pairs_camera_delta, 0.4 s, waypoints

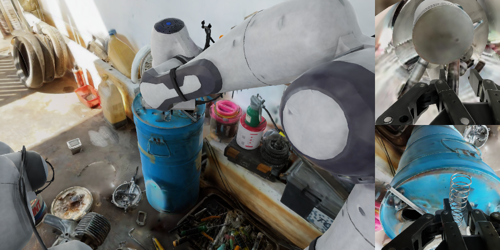R -66 -49 869, -6 51 86, -100 -2 -7, 21. L -774 351 1155, -29 63 72, -73 34 -59, 38. Camera 1150, 2 -74 -67

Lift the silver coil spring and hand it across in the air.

R: position x=-1 y=+1 z=-8 rotation rx=-0.7 ry=-1.0 rz=+0.2 grip=-20 | L: rotation rx=+0.0 ry=+0.1 rz=+0.2 grip=-1
